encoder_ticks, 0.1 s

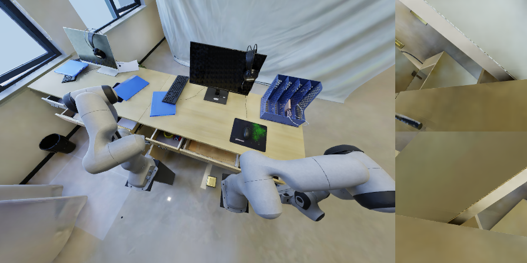R joints -73 59 -13 -119 68 124 59, 79 -681 -142, 58 40 -71, -36 91 21, 0. L joints 40 63 10 -127 -71 115 33, 231 454 -144, 30 -82 -49, 76 52 -39, 0. Camera -90 -80 867, 46 9 -88, 19 -98 0
1213,2723,1897,690,2818,3461,2721,0,2505,2762,2164,599,1239,3354,2418,0

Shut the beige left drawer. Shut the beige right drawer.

1143,2754,1953,728,2883,3383,2730,0,2546,2785,2106,651,1170,3312,2402,0
